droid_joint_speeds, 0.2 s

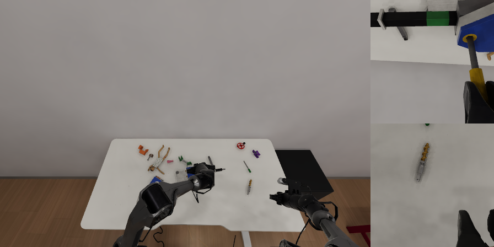R joints -24 69 -21 30 25 -39, 221 -357 184, 41 0 -91, -16 -98 -8, 23. L joints -53 119 -79 55 48 82, 382 21 189, 65 11 -75, -15 99 2, 12. Camera -49 76 1019, 67 2 -75, 1 -100 -2

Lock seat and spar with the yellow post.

[0.00, 0.00, 0.00, 0.00, 0.00, 0.00, 0.76, 0.03, 0.06, 0.07, 0.06, -0.12, -0.11, 0.92]
